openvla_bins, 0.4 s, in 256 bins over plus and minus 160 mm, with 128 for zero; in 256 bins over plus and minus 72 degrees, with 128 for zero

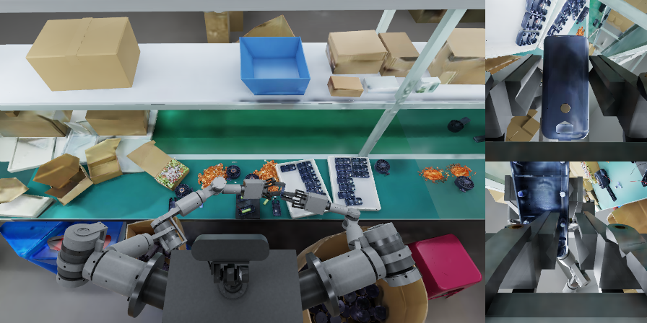R 215 175 1370, -97 -23 12, -16 90 41, 14. L 197 141 1387, 95 3 32, 17 -90 -41, 42. Camera 1439, -1 -54 -84

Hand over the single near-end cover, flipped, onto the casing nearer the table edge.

139 126 119 128 128 128 62 117 121 121 128 128 128 129
